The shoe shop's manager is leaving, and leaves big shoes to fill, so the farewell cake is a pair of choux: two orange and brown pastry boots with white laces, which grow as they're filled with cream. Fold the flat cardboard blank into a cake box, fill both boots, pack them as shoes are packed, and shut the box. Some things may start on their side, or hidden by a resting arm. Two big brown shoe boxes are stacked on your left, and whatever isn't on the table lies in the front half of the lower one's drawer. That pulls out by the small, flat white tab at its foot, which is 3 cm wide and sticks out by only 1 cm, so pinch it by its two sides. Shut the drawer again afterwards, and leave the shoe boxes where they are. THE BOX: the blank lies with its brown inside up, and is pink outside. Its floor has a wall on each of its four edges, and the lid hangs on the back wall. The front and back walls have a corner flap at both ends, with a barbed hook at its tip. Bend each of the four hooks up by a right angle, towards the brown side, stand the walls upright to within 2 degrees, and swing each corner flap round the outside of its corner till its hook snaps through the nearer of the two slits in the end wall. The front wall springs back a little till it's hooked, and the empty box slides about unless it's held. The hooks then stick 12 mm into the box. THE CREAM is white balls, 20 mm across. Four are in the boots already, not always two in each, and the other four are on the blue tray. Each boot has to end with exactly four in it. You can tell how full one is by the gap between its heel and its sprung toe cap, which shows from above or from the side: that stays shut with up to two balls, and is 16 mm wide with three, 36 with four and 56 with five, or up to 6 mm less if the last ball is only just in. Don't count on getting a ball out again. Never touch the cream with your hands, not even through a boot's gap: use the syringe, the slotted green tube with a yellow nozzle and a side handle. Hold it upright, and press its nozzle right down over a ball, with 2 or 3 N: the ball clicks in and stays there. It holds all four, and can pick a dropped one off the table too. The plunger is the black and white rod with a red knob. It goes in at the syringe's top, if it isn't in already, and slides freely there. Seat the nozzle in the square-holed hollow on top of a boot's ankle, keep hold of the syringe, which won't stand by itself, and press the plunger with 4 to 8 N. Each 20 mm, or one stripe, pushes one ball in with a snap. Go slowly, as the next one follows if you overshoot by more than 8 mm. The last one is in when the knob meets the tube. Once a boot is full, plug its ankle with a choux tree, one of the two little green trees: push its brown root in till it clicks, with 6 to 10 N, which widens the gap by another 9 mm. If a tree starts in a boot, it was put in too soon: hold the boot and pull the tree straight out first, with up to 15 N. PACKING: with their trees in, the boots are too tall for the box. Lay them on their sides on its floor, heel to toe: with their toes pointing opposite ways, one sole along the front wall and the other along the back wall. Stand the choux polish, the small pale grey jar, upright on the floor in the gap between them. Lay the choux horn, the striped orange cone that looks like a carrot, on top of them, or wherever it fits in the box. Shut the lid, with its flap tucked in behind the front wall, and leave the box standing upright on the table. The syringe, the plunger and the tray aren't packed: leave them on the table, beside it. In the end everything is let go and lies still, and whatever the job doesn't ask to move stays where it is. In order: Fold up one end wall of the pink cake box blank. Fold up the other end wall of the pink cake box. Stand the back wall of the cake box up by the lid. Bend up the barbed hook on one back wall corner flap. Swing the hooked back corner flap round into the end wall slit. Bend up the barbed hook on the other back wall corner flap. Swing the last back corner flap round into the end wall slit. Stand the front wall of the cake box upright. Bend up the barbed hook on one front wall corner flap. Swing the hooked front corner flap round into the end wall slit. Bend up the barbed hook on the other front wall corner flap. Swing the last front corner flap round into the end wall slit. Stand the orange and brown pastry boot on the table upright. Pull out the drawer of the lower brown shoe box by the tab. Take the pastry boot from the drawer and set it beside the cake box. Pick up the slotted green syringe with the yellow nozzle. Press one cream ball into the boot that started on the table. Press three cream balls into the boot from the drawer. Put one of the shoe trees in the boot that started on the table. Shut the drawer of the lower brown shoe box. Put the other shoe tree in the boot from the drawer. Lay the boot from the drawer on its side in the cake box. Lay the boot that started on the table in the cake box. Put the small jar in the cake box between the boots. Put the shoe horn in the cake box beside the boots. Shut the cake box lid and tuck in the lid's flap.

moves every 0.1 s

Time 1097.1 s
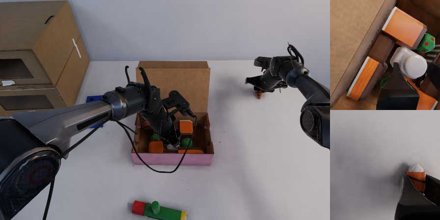C550 R595641399507587549598502481021 L510634336533593513544497410045

R483462479503495500490 L490449495
R479466475504494500490 L491448497
R474472474504493500490 L484453494503498499500
R472476473504493501490 L476458491505496499500
R471476471504492501490 L471460489506495499500
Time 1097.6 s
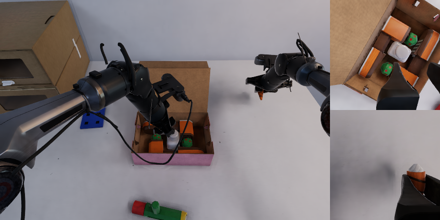C550 R588631387503587550599503489021 L506617333535592517545499411045

R471475471504492500490 L467464486505494499500
R472475471504492500490 L465467485505493498500
R472476471504493500490 L463469484505493498500
R480481481504495500490 L474478489504495499500
R480481481504495501490 L474477489504495499500
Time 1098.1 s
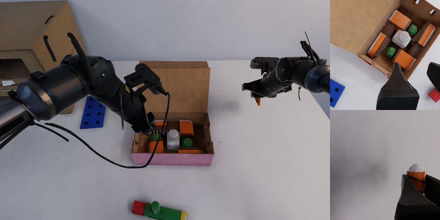C550 R579624374499586552600503498021 L494605329537589526551504414045

R478480477503494501490 L471475487505495499500
R474478472503493501490 L466471484505494498500
R479482481503494500490 L474478488504495499500
R477483481503494500490 L486487492502498500500
R474483478503493500490 L494494495
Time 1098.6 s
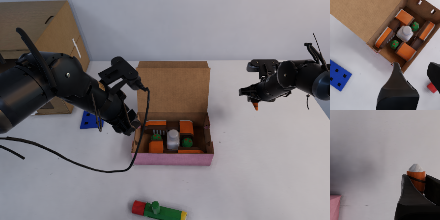C550 R571619364494585552600503506021 L486598326537587532557506418045

R472482475503493500490 L496497496
R468483476503492501490 L496496497
R465485477503491501490 L497496497
R467487480503491500490 L497496497
R464490483502491500490 L497496497
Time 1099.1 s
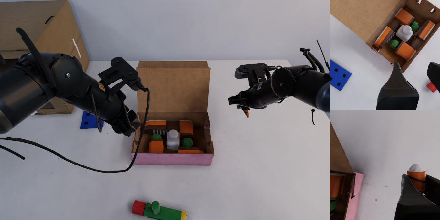C550 R558615354487585552598504518021 L486598326537587532557506418045

R461491485502491500490 L496496497
R463493487502492500490 L496496497
R462496489501492499490 L497496497
R460498491501491499490 L497495497
R459499493501491499490 L497495498
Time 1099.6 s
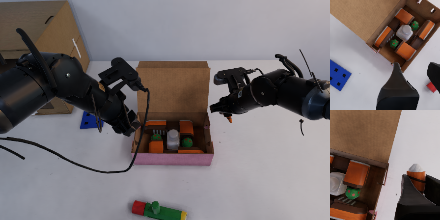C550 R543615349481584550595503531021 L486598326537587532557506418045

R457500496500490500490 L497495498
R456503499499490500490 L497495498
R458504499499491499490 L497495498
R468503499500494499490 L497495498
R473502499500495499490 L497495498
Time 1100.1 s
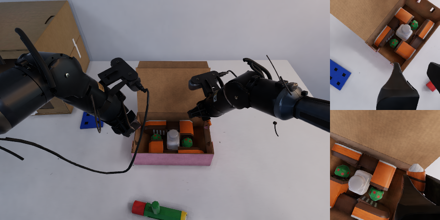C550 R528617348475585546591503542021 L486598325537588532557506418045

R477501500500495500490 L498496499
R478501500500495500490 L498497500
R480501500500496500490 L499498501
R482500499500496500490 L499498501
R485500499500497500490
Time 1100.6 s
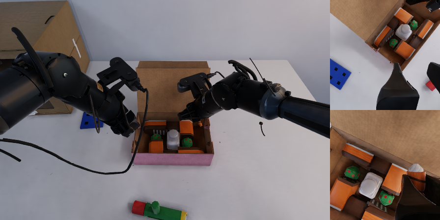C550 R521618348473585545588504547021 L485597325537587532556506418045

R487499500500497500490 L499498501
R487499500
R487499500500497499490
R487499499
R490499499
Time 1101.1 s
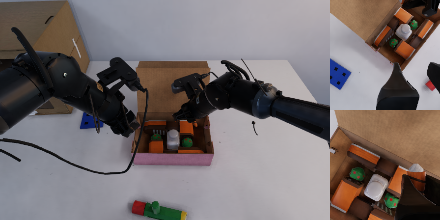C550 R517619348472586543587504549021 L485597325537588532556506418045

R494498500
R496498500
R497497501
R497497501
R497497501
R497497501
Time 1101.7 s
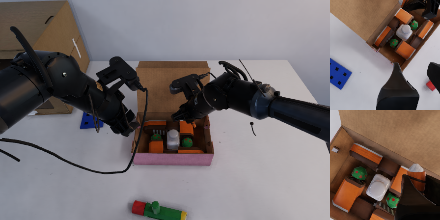C550 R516619348472586543587503550021 L485597325537587532556507418045

R497498501
R498498501
hold
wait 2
R499510501
R499519502
